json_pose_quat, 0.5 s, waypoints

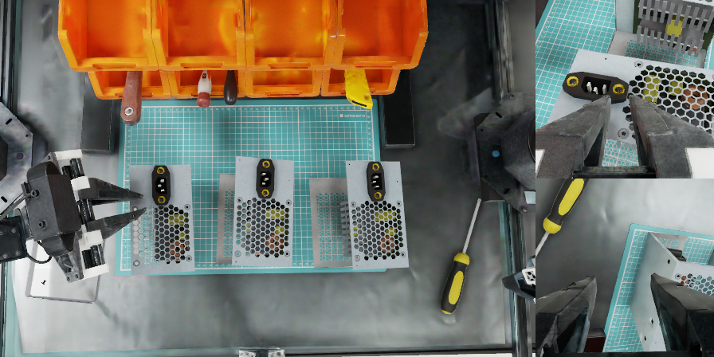R -193 -319 232, -15 34 -93, -25 90 37, 40. L -93 161 189, 23 -75 -62, -97 -25 -5, 13. Camera -161 1 806, 16 -2 -99, -2 -100 2
{"right": {"position": [-0.193, -0.319, 0.232], "rotation": [0.050, 0.137, -0.972, -0.184], "gripper": 0.040}, "left": {"position": [-0.093, 0.161, 0.189], "rotation": [0.252, 0.705, -0.557, 0.359], "gripper": 0.013}}

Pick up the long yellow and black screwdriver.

{"right": {"position": [-0.200, -0.318, 0.214], "rotation": [0.014, 0.096, -0.985, -0.144], "gripper": 0.048}, "left": {"position": [-0.092, 0.162, 0.190], "rotation": [0.251, 0.705, -0.557, 0.360], "gripper": 0.012}}
